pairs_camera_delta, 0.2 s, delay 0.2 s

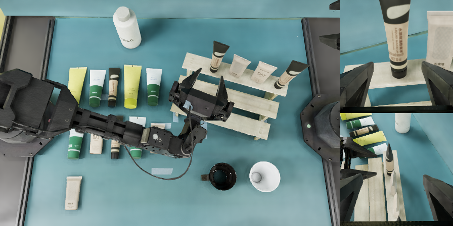R 268 -149 423, -78 -19 60, 41 -88 24, 62. L 102 -94 651, 37 -85 38, 93 36 -9, 51. Camera 778, -3 -27 -96

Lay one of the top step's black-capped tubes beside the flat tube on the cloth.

R: position x=+0 y=+0 z=+0 rotation rx=-0.1 ry=+0.1 rz=+0.0 | L: position x=+1 y=-5 z=-14 rotation rx=+0.0 ry=+1.5 rz=-0.5 grip=-1
